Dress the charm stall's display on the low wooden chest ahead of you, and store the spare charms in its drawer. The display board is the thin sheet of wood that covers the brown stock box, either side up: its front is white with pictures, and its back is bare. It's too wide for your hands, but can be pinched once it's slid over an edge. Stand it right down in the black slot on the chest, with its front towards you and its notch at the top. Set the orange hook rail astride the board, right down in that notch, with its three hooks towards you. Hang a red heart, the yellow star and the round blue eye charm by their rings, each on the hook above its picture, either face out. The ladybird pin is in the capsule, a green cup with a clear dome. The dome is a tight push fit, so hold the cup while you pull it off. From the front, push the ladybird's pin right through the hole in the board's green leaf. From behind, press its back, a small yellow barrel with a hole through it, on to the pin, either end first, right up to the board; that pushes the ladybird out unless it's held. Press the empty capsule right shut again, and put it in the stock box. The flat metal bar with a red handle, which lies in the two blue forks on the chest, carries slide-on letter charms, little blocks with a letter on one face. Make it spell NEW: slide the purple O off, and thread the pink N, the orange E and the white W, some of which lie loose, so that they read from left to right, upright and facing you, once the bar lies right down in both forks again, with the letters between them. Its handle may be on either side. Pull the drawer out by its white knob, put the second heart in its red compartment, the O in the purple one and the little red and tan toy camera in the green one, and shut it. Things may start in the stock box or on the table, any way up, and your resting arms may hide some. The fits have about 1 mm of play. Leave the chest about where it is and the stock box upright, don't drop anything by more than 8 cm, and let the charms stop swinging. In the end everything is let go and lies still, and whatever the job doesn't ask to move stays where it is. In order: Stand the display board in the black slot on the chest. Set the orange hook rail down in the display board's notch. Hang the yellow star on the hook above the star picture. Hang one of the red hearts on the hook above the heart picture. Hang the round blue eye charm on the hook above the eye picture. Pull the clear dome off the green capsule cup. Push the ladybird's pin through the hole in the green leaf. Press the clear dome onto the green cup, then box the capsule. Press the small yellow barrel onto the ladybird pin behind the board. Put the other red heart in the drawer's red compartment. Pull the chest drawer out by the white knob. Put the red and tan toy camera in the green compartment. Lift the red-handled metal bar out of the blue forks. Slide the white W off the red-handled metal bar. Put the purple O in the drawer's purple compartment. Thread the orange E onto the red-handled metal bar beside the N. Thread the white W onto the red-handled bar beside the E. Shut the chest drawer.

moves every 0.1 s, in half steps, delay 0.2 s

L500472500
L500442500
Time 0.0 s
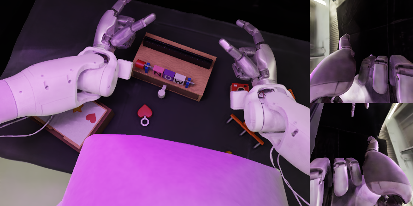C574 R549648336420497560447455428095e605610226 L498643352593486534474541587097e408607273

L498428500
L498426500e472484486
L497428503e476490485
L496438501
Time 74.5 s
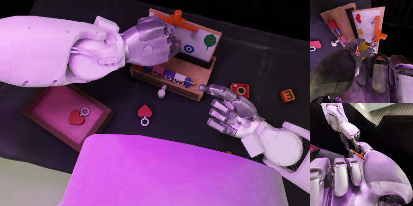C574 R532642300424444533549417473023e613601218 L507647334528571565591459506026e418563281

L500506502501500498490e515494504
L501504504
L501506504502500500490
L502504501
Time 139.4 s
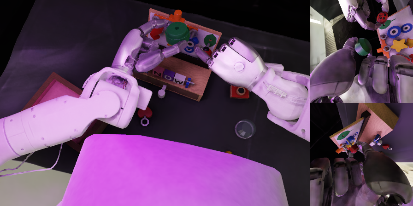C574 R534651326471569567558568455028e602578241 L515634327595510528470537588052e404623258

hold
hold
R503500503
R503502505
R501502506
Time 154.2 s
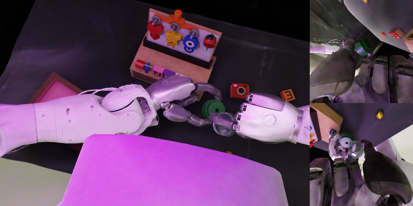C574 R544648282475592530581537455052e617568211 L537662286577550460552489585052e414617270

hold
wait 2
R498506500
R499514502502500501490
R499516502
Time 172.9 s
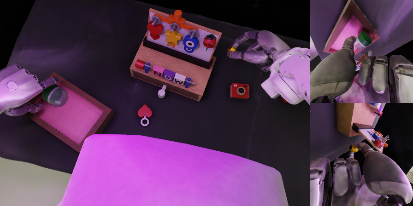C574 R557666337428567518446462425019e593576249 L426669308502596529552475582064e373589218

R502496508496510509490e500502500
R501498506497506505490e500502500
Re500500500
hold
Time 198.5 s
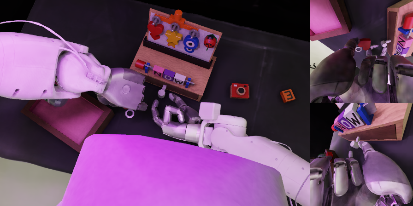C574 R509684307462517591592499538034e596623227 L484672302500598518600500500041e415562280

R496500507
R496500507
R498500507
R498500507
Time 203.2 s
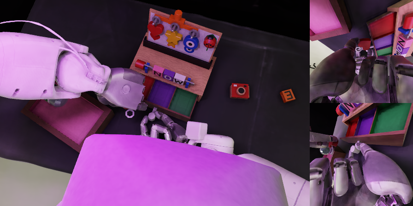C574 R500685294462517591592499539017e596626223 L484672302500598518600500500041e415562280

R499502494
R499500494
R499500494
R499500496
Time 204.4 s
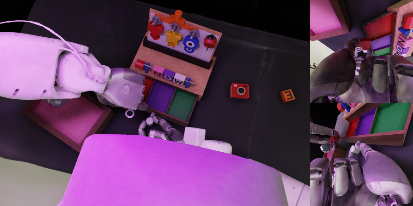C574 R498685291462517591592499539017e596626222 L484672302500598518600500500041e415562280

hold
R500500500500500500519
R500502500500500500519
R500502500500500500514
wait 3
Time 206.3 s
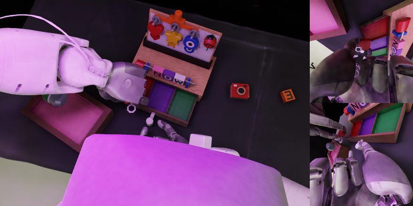C574 R501678286462517591592499539031e601623219 L486670309499598519600500505041e416563280

L501498506
hold
hold
hold
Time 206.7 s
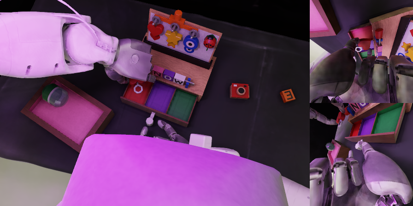C574 R501678286462517591592499539031e601623219 L488667318498598518599499513041e417566281

hold
L500512500
L500524500
L500526500
L500522500
L500520500
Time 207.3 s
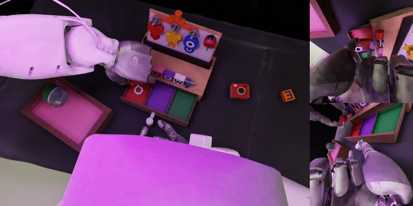C574 R501678286462517591592499539031e601623219 L488670318498598518599499514041e418568282

L500518500
L500518500
L500516500
L500514500
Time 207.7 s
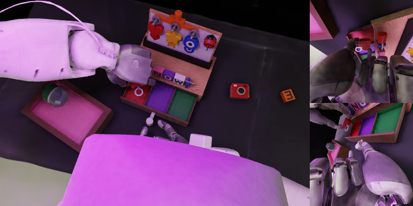C574 R501678286462517591592499539031e601623219 L488674318498598518599499514041e419570283

L500512500
L500510500
L500508500
L500508500
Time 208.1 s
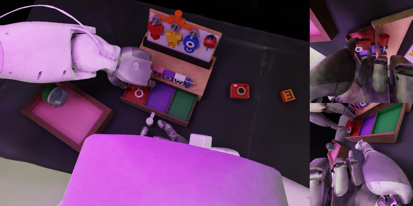C574 R501678286462517591592499539031e601623219 L488677318498598518599499514041e420572283

L500510500
L500508500
L500508500
L500508502
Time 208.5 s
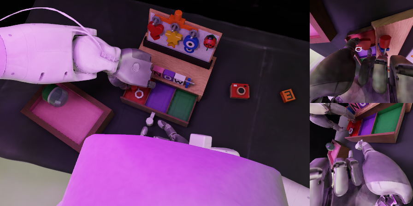C574 R501678286462517591592499539031e601623219 L488678318498598518599499514041e420572284

L500506500
L500506500
L500506500
L500506500
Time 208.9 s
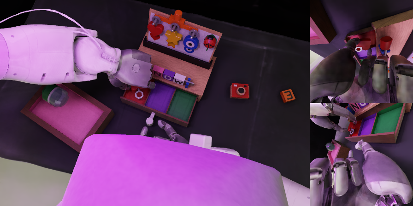C574 R501678286462517591592499539031e601623219 L488680318498598518599499514041e421573284

L500508500
L500508500
L500506500
L500506502
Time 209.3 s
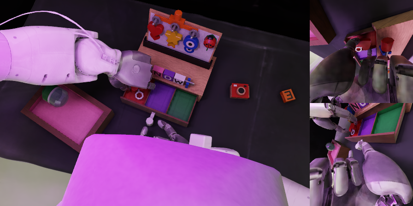C574 R501678286462517591592499539031e601623219 L488681318498598518599499514041e421574284

L500504502
hold
hold
hold
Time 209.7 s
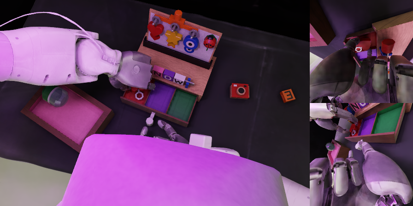C574 R501678286462517591592499539031e601623219 L488682318498598518599499513041e422575284

L500500500500500500515
L500500500500500500515
L500500500500500500513
hold
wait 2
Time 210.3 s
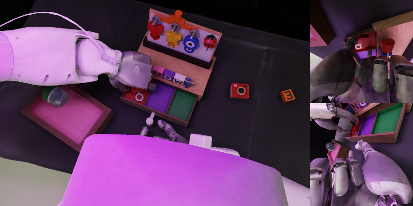C574 R501678286462517591592499539031e601623219 L488682318498598518599499513051e421574284

hold
L501466494
L501432487
L499454494
L498488500
hold
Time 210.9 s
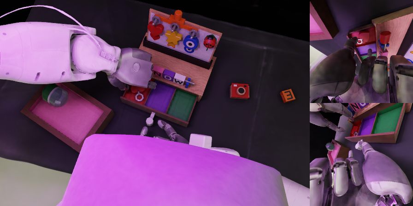C574 R501678286462517591592499539031e601623219 L489674317498598519599499513051e419570283

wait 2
Re500500500
R499496502506498499500e500498502
R497490505511494495500e501494506
R497484505517488492500e504490507
R497480503522484490500e504488509
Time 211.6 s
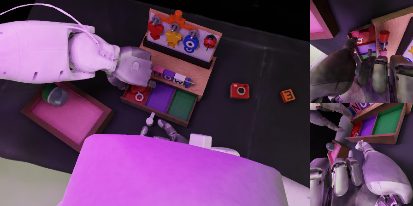C574 R500677286461514591592496540031e602622219 L488674317498598518599499513051e418569282

R495476503526482488500e505484513
R495474503527480485500e506482515
R497474503531478484500e506480515
R496472501536476481500e508476517
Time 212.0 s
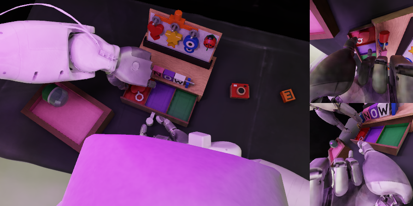C574 R500672287449501586584479550031e603619222 L488674317498598518599499513051e418569282

R496472499538472478500e508474517
R497476497539470476500e508472517
R501480496541470474500e508468517
R505482495541470474500e508466517
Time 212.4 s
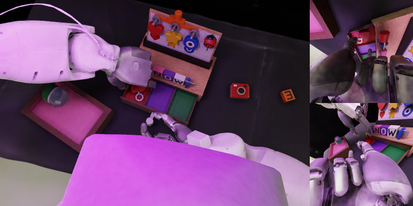C574 R499667287432487572567450555031e604613225 L488674317498598518599499513051e418569282

R509484494542468471500e508466515
R511488495544468469500e508464515
R516494498543468467500e508462515
R521496501543468465500e507462511
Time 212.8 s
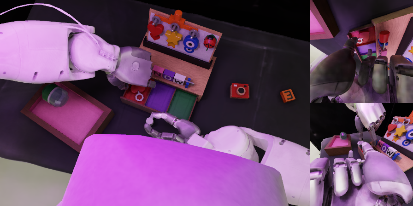C574 R500663286414485548540421547031e606606229 L488674317498598518599499513051e418569282

R526498504542470463500e508462508
R530500505542470463500e508462508
R535502510542470463500e508462506
R539502515540474461500e507462504
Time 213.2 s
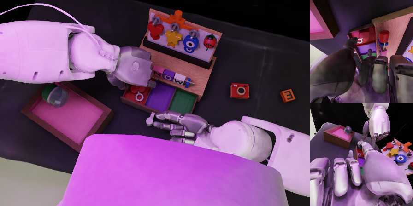C574 R506663286403499523506403522031e608598231 L488674317498598518599499513051e418569282

R542500519540476461500e507462502
R544498520538476462500e506462501
R545496524537478464500e504466499
R544494526535480467500e504468499
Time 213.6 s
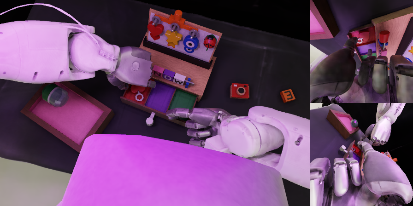C574 R514663290402520508479402494031e609590232 L488674317498598518599499513051e418569282

R544492526531482468500e504470499
R542488527530484470500e503472497
R537488526528486473500e503474497
R533488525524490473500e501478498
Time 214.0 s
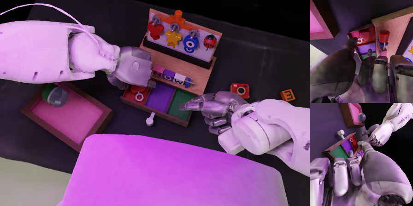C574 R524661296411545502458418462031e610583231 L488674317498598518599499513051e418569282

R530488523521490478500e501480496
R526488521519492483500e501484496
R520488516515494486500e501488496
R515492511510496489500e501490498
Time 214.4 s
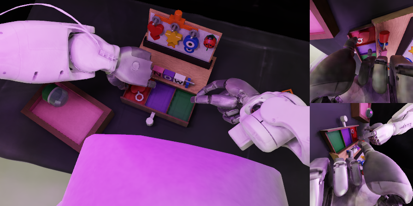C574 R530658301419559504449434446031e610579231 L488674317498598518599499513051e418569282

R510496506504498493500e500494500
Re500498500
hold
hold
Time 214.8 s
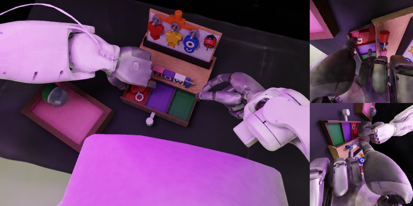C574 R533657303422563505446439442031e610577230 L488674317498598518599499513051e418569282

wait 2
R502504500501498498500e500500500
R505508503504494493500e497500505
R510516506507488488500e496500507
R516524506510480481500e493500512
R520530507510474475500e491498515
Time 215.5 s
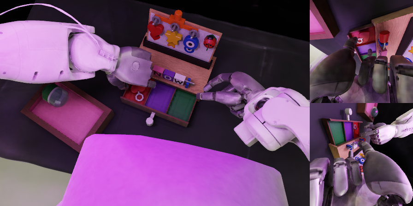C574 R534659303425566505446443439031e610577231 L488674317498598518599499513051e418569282

R525534508513472470500e488498517
R533538508514468466500e488496517
R540540511513464462500e486496520
R545540514512464458500e484498520
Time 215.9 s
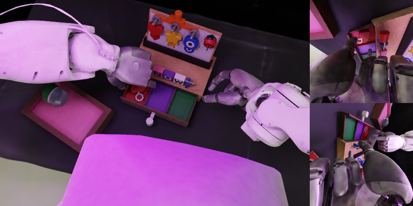C574 R540667305443582497451463421031e607577235 L488674317498598518599499513051e418569282

R551540514512464456500e484498520
R555538515511464454500e484498520
R556532519511464454500e484496518
R556526519508468459500e484496518
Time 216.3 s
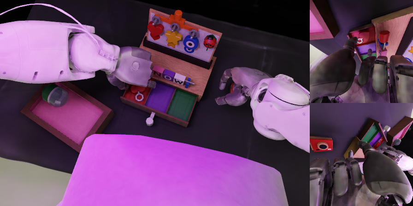C574 R551675308476597494467486407031e604576239 L488674317498598518599499513051e418569282

R554520520507472461500e485496516
R548514519507474463500e489498513
R541508517505480470500e490498511
R530506511503486479500e494498508
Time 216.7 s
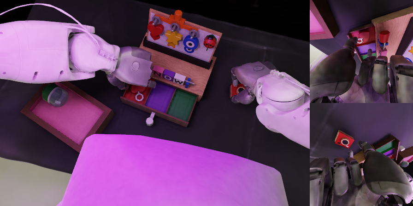C574 R563680313507600498486499401031e601576242 L488674317498598518599499513051e418569282

R516502508503492487500e495500505
R507500502e499500502
hold
hold
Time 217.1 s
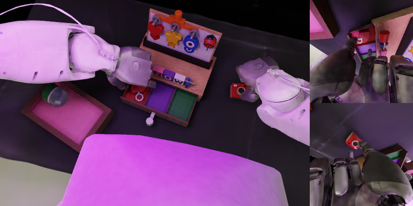C574 R567681314517598501493502400031e600575243 L488674317498598518599499513051e418569282

hold
hold
R502508500500500500530
R502514500500500500530
R500514500498500500513
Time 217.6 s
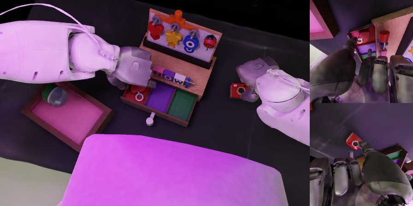C574 R567681314518598501493502400038e600576243 L488674317498598518599499513051e418569282

R500512502
R500512500500502498500
R500512498
R500510500
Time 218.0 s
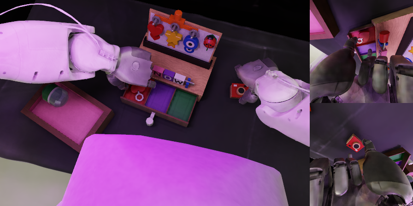C574 R568684315518598500493502400059e599577244 L488674317498598518599499513051e418569282

R500508500
R500508500
R500508500
R500506500
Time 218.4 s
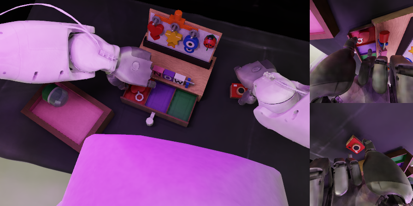C574 R568686315519598500492502400059e598578245 L488674317498598518599499513051e418569282

R500506500e490496509
R500508500e490496509
R498506500
R498506500498500499500
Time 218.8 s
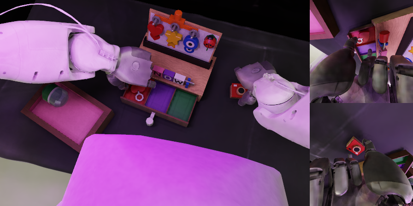C574 R569687314519598500492502400059e598579246 L488674317498598518599499513051e418569282

R500506500
R500506498
R500508500
R500508500
